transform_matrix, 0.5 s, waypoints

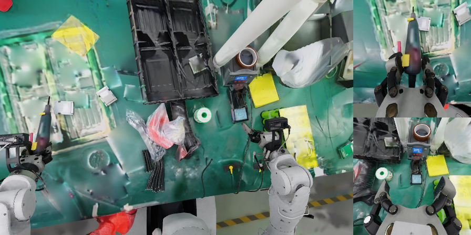R 454 -250 201, 79 11 -60, 16 -99 2, 120. L 360 538 142, 53 6 -85, 11 -99 0, 48. Camera 444 192 965, 2 -16 -99, 0 -99 16
right matrix: 0.588 0.159 0.793 0.454 0.113 -0.987 0.114 -0.250 0.801 0.022 -0.599 0.201; gripper: 0.120
left matrix: 0.841 0.106 0.530 0.360 0.087 -0.994 0.060 0.538 0.534 -0.004 -0.846 0.142; gripper: 0.048

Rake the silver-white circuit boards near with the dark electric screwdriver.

left matrix: 0.729 0.171 0.663 0.354 0.120 -0.985 0.122 0.601 0.674 -0.009 -0.738 0.107; gripper: 0.005
